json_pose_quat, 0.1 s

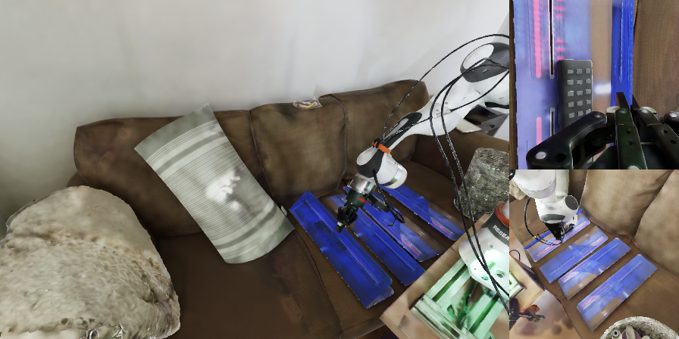R 367 83 129, -20 62 -76, 8 79 61, 4. Camera 2 738 883, 68 -44 -59, -51 -86 5
{"arm": {"position": [0.367, 0.083, 0.129], "rotation": [0.111, -0.006, -0.938, -0.327], "gripper": 0.004}}

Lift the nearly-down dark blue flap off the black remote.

{"arm": {"position": [0.366, 0.087, 0.138], "rotation": [0.112, -0.011, -0.949, -0.294], "gripper": 0.000}}
